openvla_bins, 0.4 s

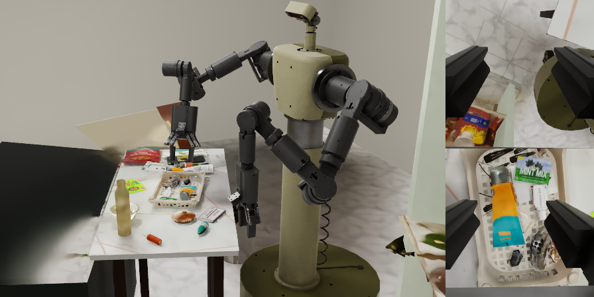R -155 41 1965, -7 100 1, -98 -7 17, 57. L 72 237 1553, 1 92 38, -34 -36 87, 53. Camera 853, 0 -94 -34

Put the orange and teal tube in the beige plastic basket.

done
